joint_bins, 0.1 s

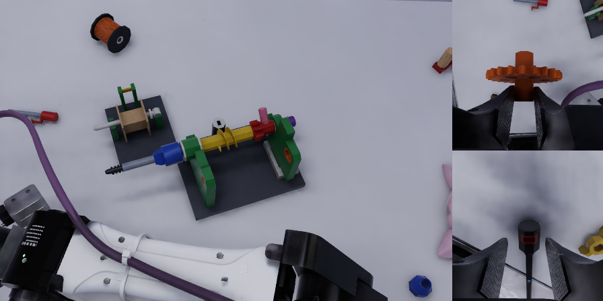R joints 76 138 120 -57 11 36, 135 181 46, 25 20 -95, 63 -78 0, 45. L joints 7 63 68 -55 6 8, 266 328 233, 64 -3 -77, -5 -100 0, 22. Camera 3 12 706, 47 -5 -88, -1 -100 5

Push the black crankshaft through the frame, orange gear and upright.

128 129 128 129 128 128 128 128 128 128 128 128 128 0
